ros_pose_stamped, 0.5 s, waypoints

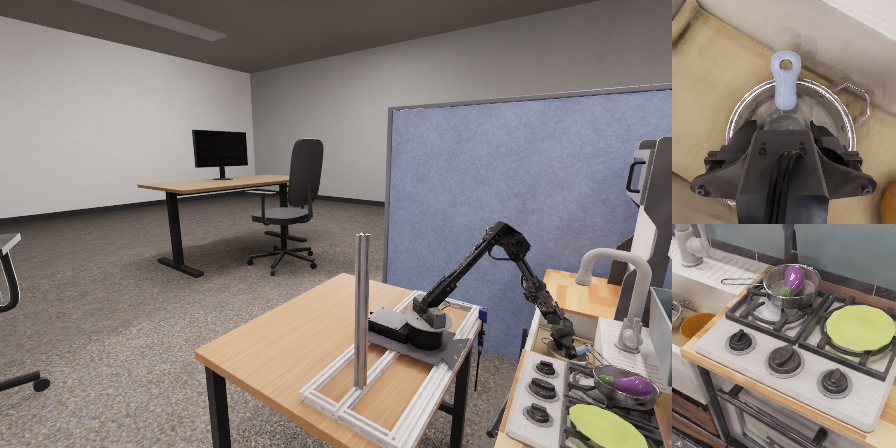R 282 339 -78, 39 24 -89, 52 -86 -1, 43. Camera 262 -714 477, -59 77 -22, 79 61 0
pose: {position: {x: 0.2817, y: 0.3392, z: -0.0781}, orientation: {x: -0.936, y: -0.259, z: -0.227, w: 0.067}}
gripper: {position: 0.0434}

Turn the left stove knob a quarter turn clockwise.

pose: {position: {x: 0.2562, y: 0.2813, z: 0.0208}, orientation: {x: -0.950, y: -0.232, z: -0.201, w: 0.060}}
gripper: {position: 0.0431}
